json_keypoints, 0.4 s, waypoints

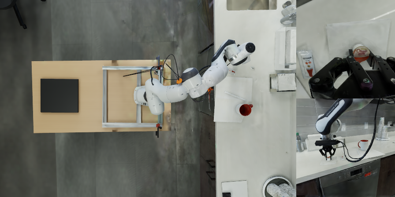R 604 329 22, 0 0 -100, 34 94 0, 32. Camera -43 43 2008, 0 -3 -100, 100 2 0
{"arm": {"points": [604.5, 329.0, 141.7, 595.0, 304.7, 21.7, 612.7, 354.1, 21.7]}}

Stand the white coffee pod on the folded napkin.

{"arm": {"points": [602.9, 328.3, 140.1, 598.0, 316.5, 20.1, 606.7, 340.8, 20.2]}}
